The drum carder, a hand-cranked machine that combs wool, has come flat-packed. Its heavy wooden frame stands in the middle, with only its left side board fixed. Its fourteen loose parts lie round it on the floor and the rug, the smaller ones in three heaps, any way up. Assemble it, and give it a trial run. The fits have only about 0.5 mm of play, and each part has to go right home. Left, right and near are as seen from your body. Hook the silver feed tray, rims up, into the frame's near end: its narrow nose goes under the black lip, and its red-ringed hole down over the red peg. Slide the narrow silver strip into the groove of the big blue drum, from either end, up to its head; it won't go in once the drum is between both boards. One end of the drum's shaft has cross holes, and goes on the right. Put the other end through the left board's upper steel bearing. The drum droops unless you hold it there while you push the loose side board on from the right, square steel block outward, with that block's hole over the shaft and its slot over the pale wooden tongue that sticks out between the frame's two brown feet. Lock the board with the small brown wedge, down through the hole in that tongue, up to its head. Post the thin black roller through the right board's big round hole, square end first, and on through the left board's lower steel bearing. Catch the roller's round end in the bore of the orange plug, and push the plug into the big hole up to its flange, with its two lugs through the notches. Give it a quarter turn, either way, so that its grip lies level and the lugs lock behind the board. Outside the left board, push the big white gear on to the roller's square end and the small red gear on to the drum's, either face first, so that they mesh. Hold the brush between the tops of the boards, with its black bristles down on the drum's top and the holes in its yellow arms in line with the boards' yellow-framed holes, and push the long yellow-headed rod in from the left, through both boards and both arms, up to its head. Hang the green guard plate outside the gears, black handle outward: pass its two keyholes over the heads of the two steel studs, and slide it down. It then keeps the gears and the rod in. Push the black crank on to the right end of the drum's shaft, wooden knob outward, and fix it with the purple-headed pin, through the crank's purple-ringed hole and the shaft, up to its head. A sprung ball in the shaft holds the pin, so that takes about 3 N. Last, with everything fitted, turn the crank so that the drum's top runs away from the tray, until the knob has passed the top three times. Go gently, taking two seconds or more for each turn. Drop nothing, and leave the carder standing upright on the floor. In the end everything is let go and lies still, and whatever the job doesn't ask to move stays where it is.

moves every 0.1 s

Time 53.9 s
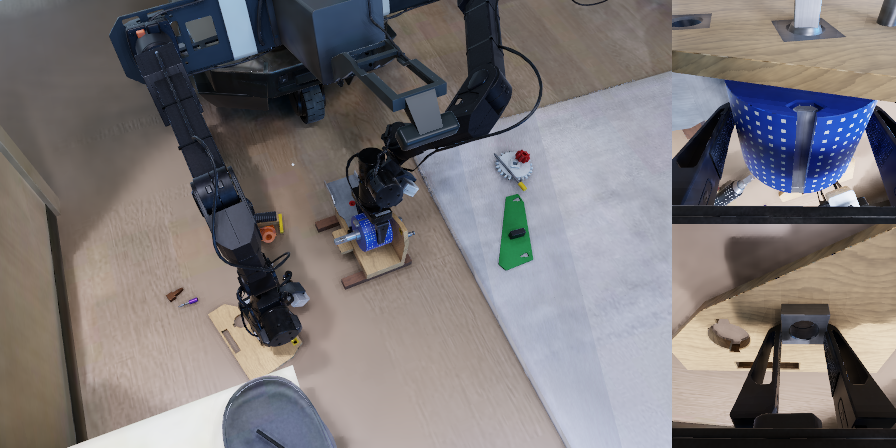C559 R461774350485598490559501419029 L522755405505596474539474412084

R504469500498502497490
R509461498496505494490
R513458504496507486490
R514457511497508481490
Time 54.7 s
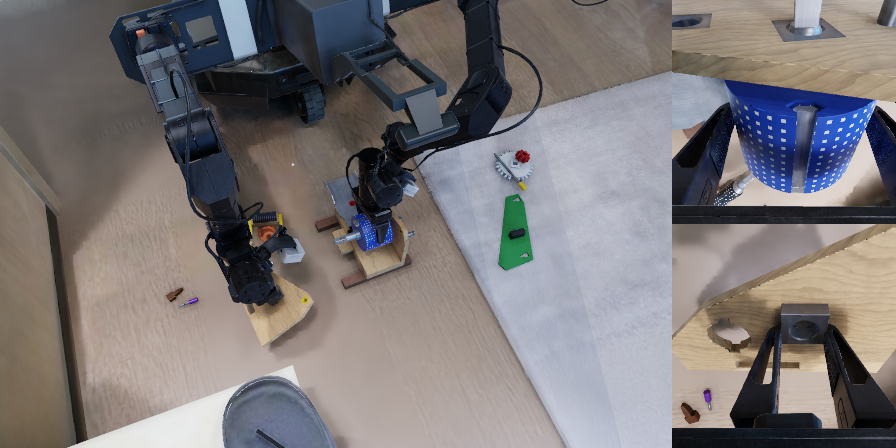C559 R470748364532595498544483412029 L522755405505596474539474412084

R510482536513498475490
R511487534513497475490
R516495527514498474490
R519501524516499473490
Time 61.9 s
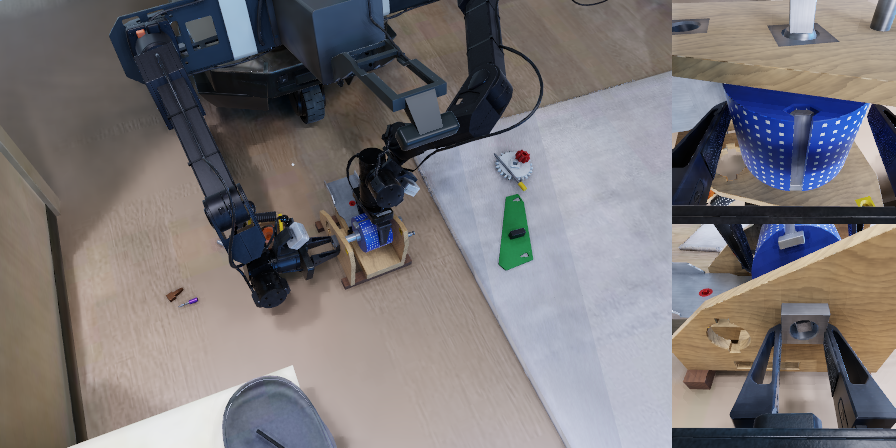C559 R501755396591517538539500408029 L523755405507596474539474412091

R503500502500499500490
R503500502
R503500501
R503500501
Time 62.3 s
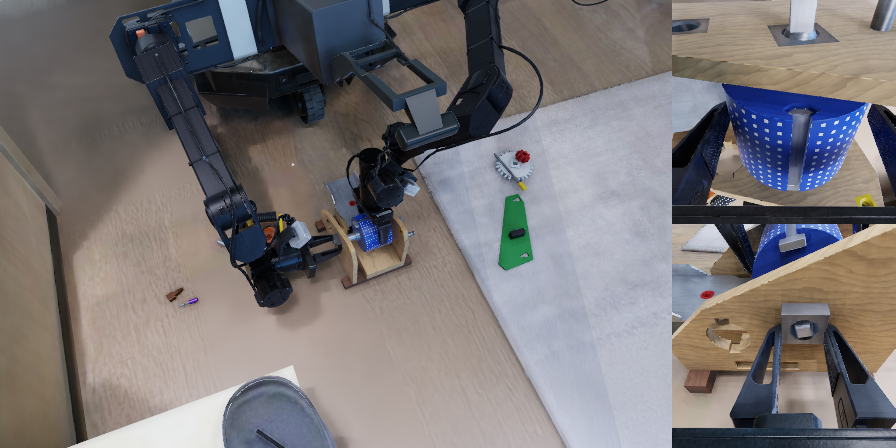C559 R502755397591517539539500408029 L523755405507596474539474412091

R504500501
R504500501
R505500502
R505500502
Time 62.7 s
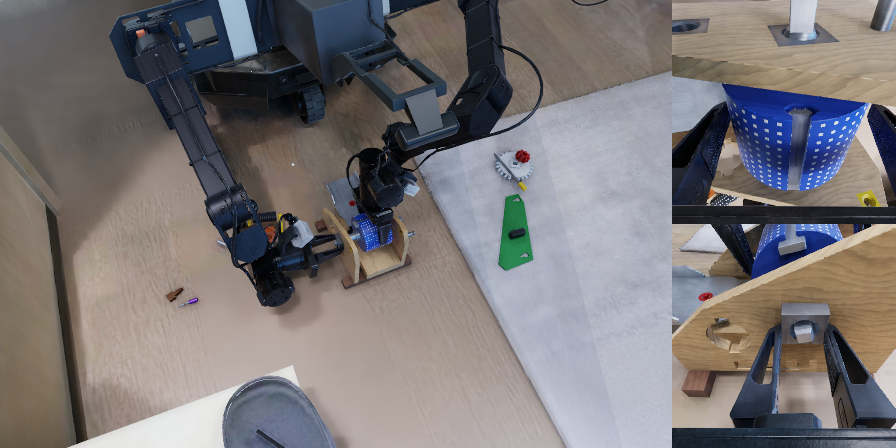C559 R503755397591517539539500408029 L523755405507596474539474412091

R504499501
R504499501
R504500502
R504500502
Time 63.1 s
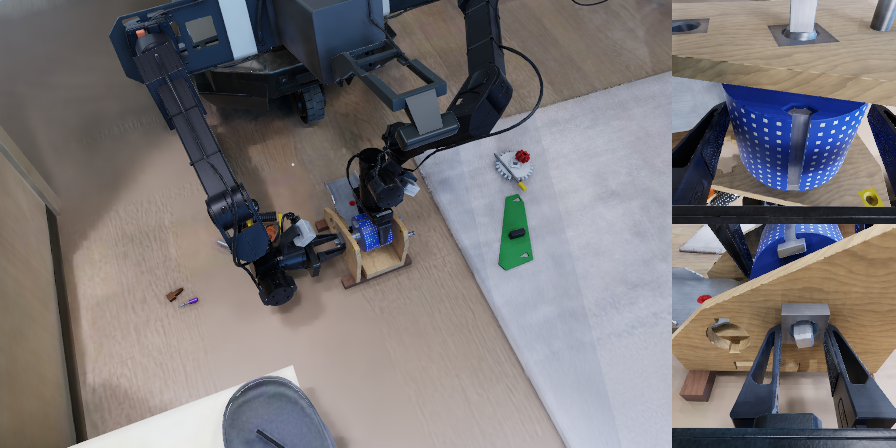C559 R504755397591517539539500408029 L523755405507596474539474412091

R505499502
R505499502
R504499502
R504499502
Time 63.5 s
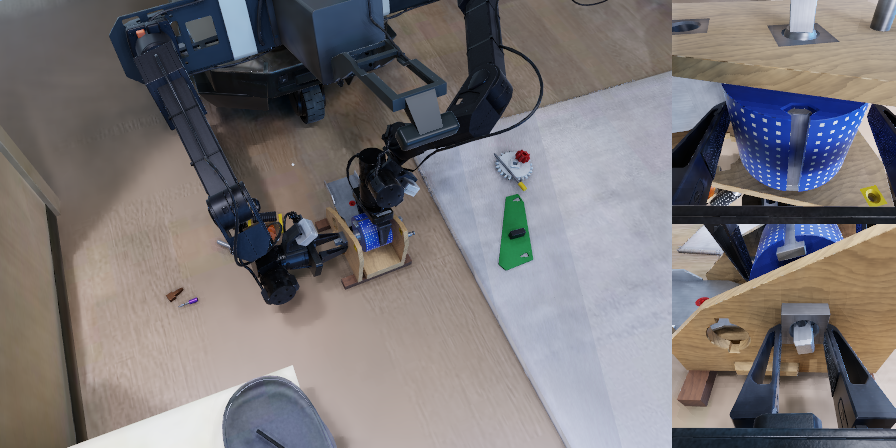C559 R505755398591517539539500408029 L523755405507596474539474412091

R505499502
R505499502
R505499502
R504499502
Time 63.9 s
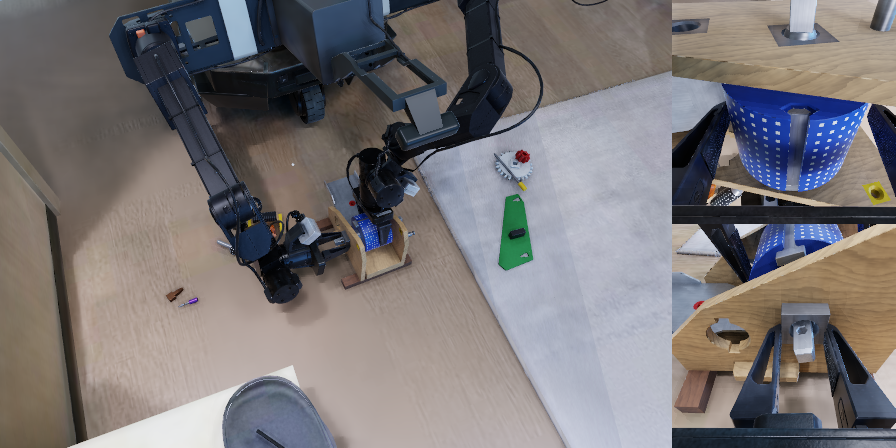C559 R507755398591517539539500408029 L523755405507596474539474412091

R504499502
R504499502
R505499502
R505499502
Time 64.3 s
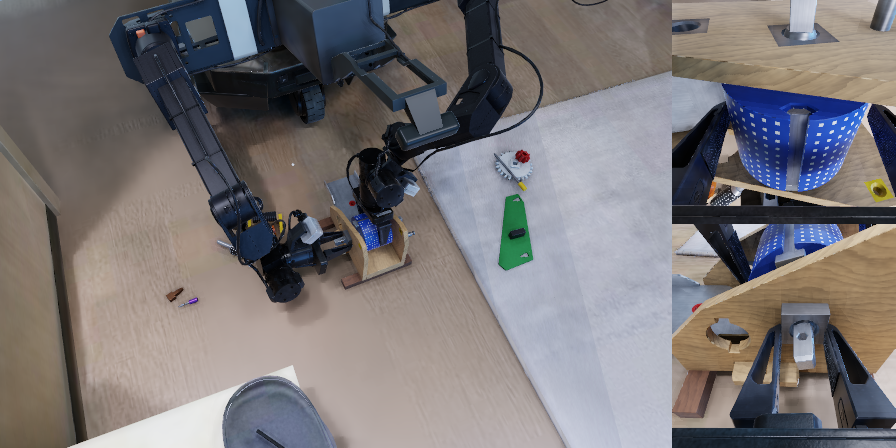C559 R508755399591517539539499408029 L523755405507596474539474412091

R504499502
R504499502
R504499502
R503499501
R503499501
R503499501
R503499501
R503499501
R503499501
R503499501
R503499501500500500514 L499492502
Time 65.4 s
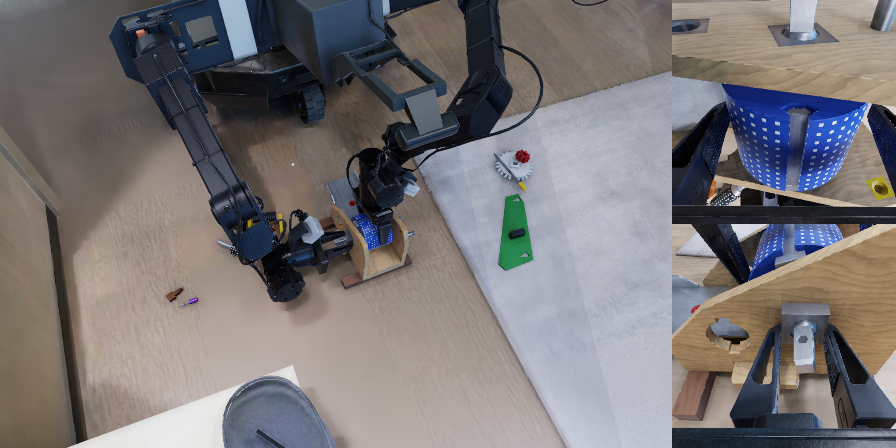C559 R509755399591517539539499408030 L523755405507596474539474412091

R503499501500500500512 L498484505
R501500500500500500509 L497475508
L498471507
R491499495 L498470508
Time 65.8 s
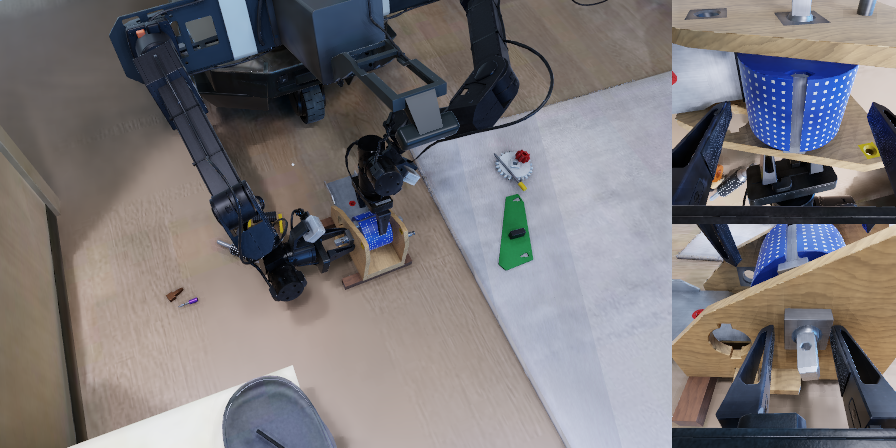C559 R509755400591516539540499408040 L522746407507596475539474412091

R483496491 L498470508
R472496488502501502500 L505470512501501499500
R465499486503502505500 L513470514502501498500
R457503487509503510500 L533477518504503494500
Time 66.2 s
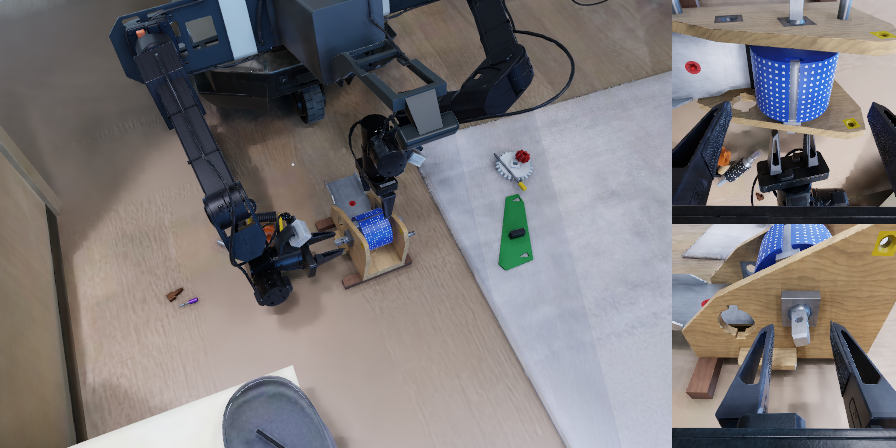C559 R501753395591516538538502408040 L525735411509597476537475411091

R452504486513504514500 L549485522507505490500
R446506486519507520500 L560494524509508488500
R442506486523510524500 L564499523510510488500
R441505487524512527500 L565504522511511489500
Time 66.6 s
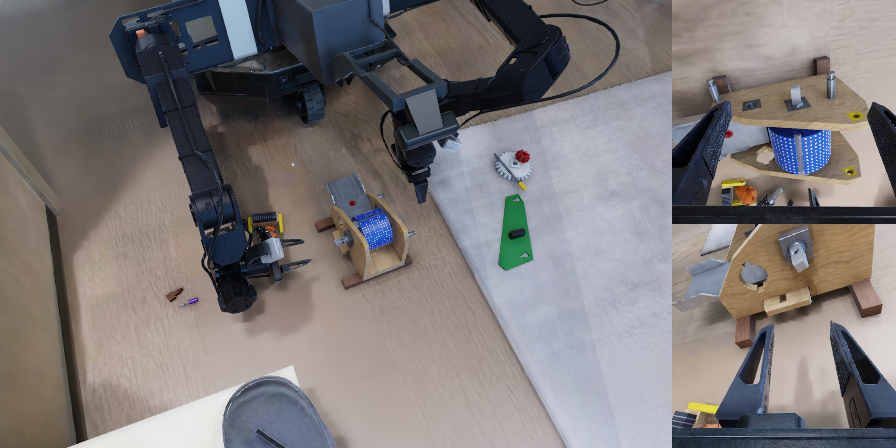C559 R482755390589530536524535410040 L547733420521597486523481405091

R442504488524514528500 L564507522512512490500
R445500490524516527500 L563510522513513492500
R446499492524517527500 L562511522514513493500
R447498494523518528500 L561513522514512495500
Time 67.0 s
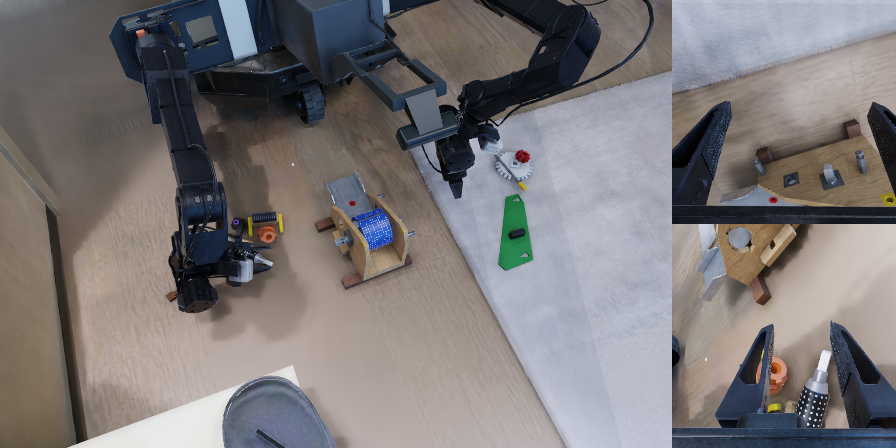C559 R463755387582548531489566426040 L570737427528596498503497400091

R449497494523520528500 L559515522514512497500
R451497494522522528500 L557517523513509498500
R452498494522522528500 L555517524512507499500
R455501493521523527500 L552518527510505500500
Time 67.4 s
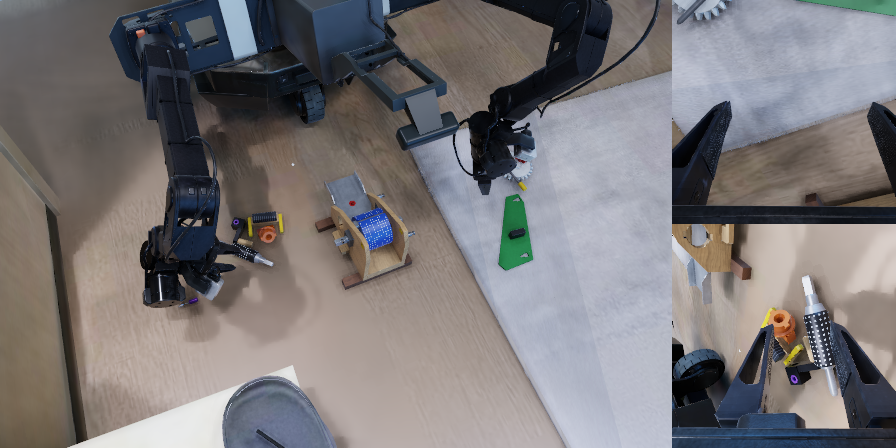C559 R446755385569567528445573459040 L590744436528596510489513402091

R456504491520525526500 L551519528509503501500
R458508487518526525500 L548517529507502501500
R458511486518526524500 L546514530505501500500
R459515484516527523500 L537508528504500499500
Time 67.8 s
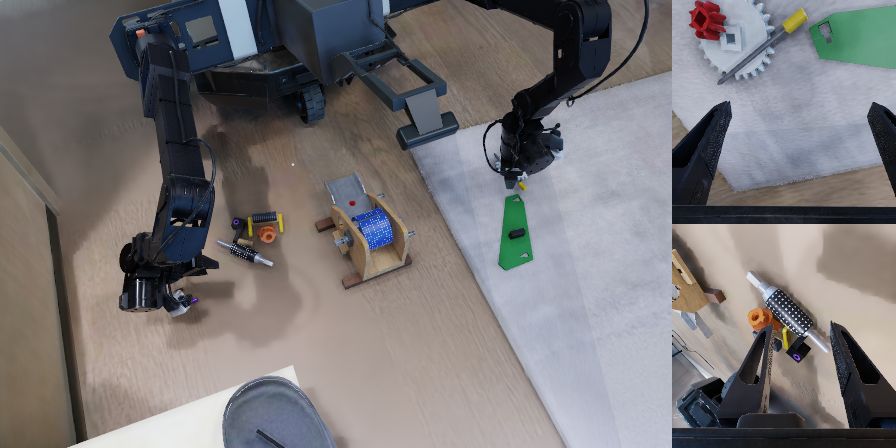C559 R432759379554580525416555502040 L607750446526595516485520403091

R459517484516529523500 L531503527504499499500
R458517484514529521500 L521498519503500500500
R457516483513530520500 L516496514503500499500
R457511485511529520500 L507497508
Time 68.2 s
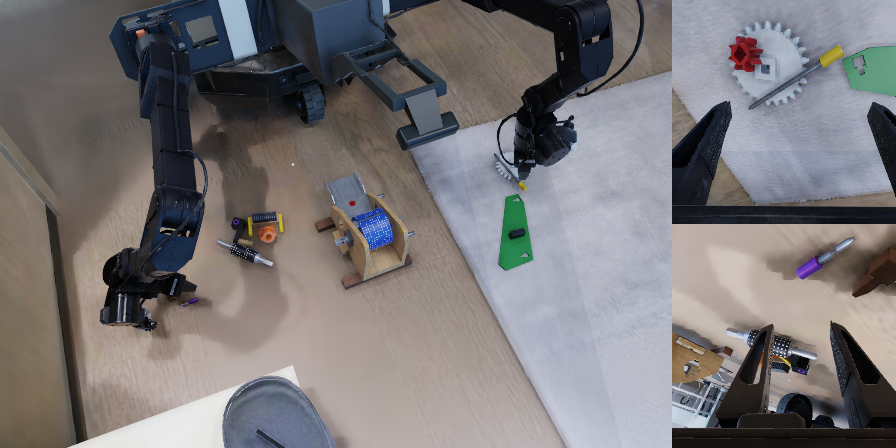C559 R416766372538589523417522551040 L615750452526595519486523404091

R458507488510528519500 L503498504
R464500491508523516500 L500499502
R467497495506520513500 L500499502
R475495497504515510500 L500499502
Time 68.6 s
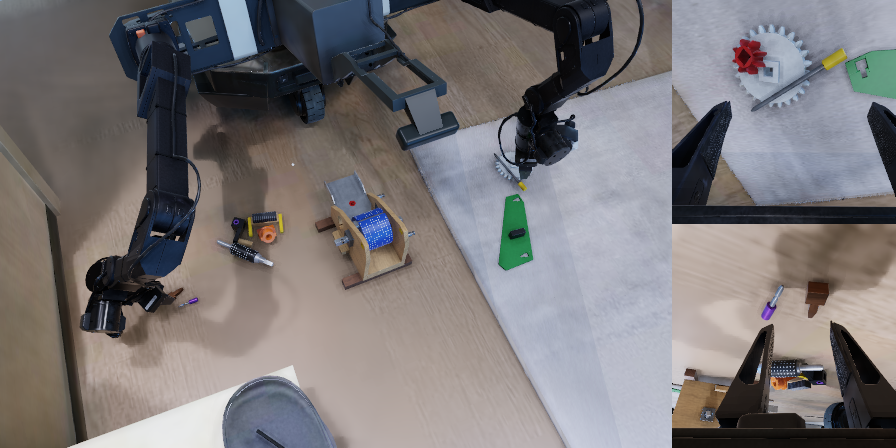C559 R407766369530593522430505571040 L615750452526595519486524404091

R479494500503510508500 L499499502
R487496501502506505500
R491497501501503503500
R493498501
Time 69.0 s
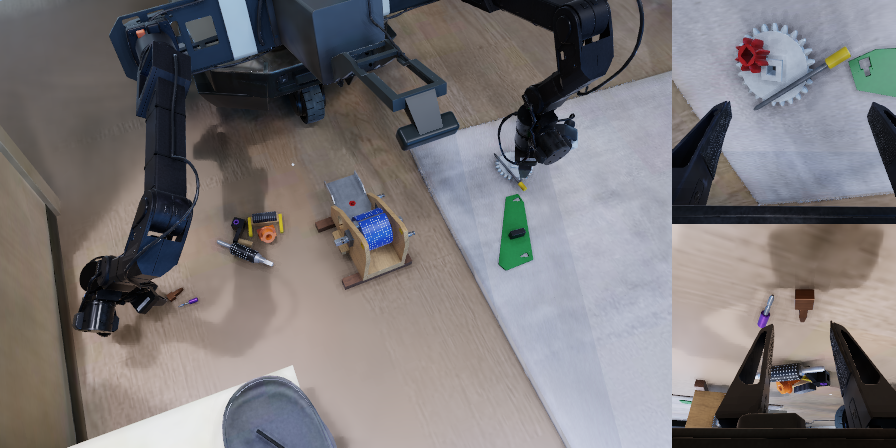C559 R404765369528594522434501575040 L615750453526595520486524404091

R493498502
R493498502
R493498502
R495499502
R498499501
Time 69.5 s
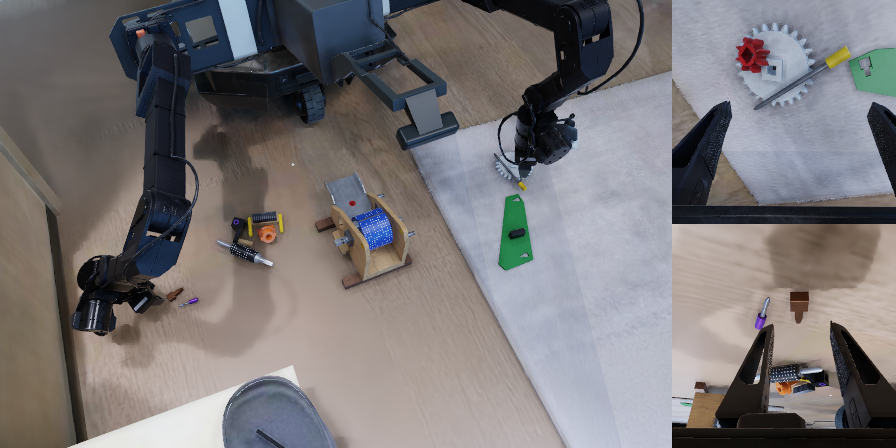C559 R403765369527594522435500576040 L615750453526595520486524404091

hold
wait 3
R503504501499499501491
R507509503499498502491
R510515506499498502494
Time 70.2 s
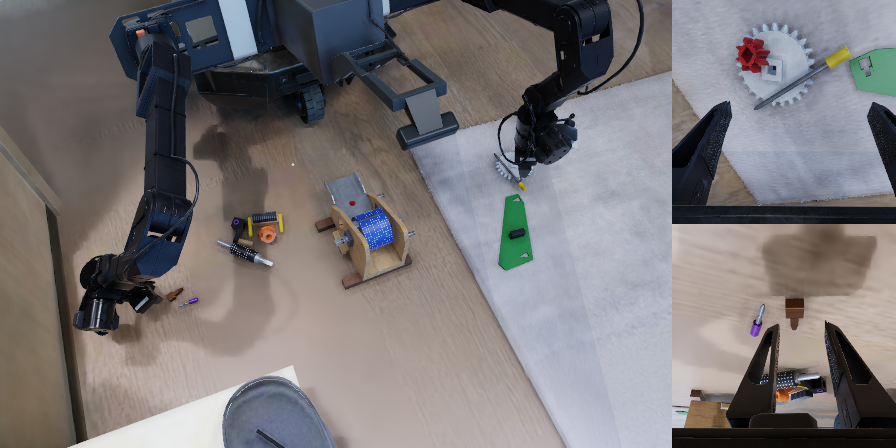C559 R403767369523595522434499575032 L615750453526595520486524404091

R512518507
R510519506499499500500
R507520506
R505517506
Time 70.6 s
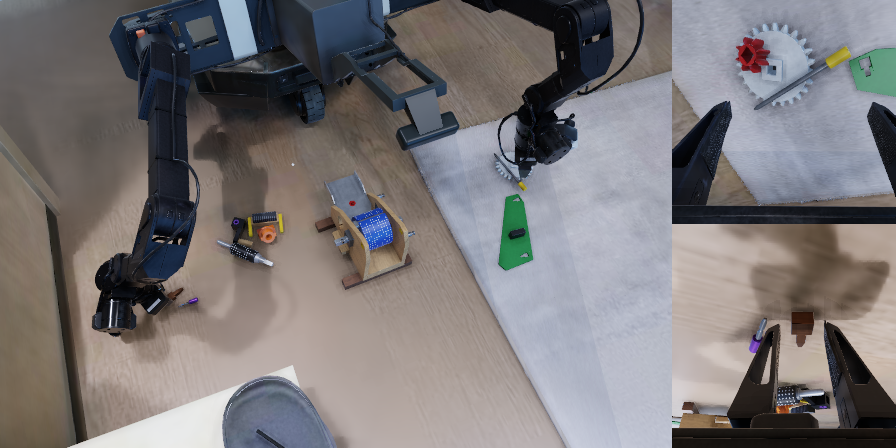C559 R406774371522595521433499575031 L615750453526595520486524404091

R504514505
R504508501
R503504500
R502501499
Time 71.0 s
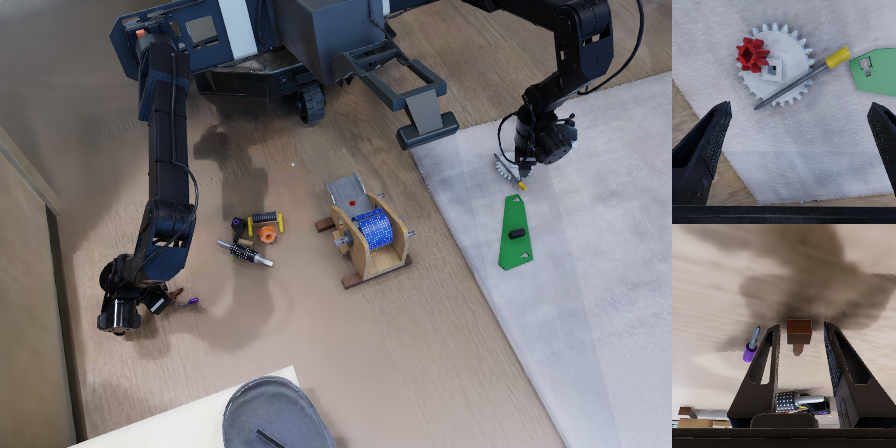C559 R406776372522595521433499575031 L615750453526595520486524404091

R502501499
R502501499
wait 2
R501502500
R501503501
R501504501
R501504502
R501504501
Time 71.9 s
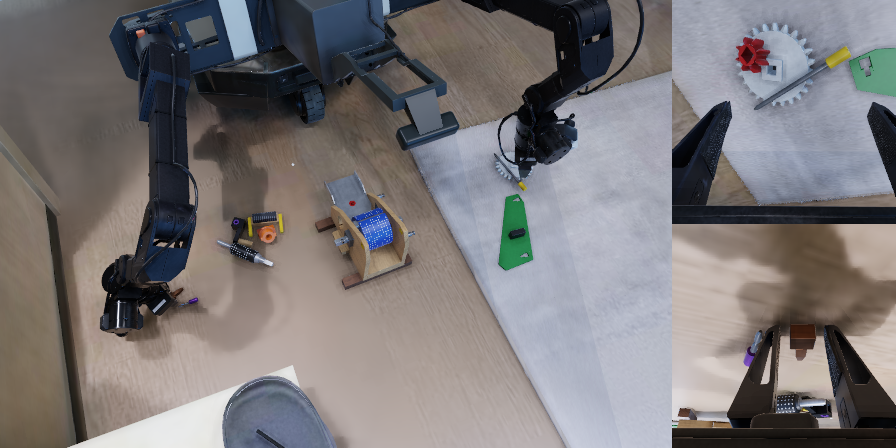C559 R407777372522595521434499575031 L615750453526595520486524404091

R501504501
R500500500
hold
hold
hold
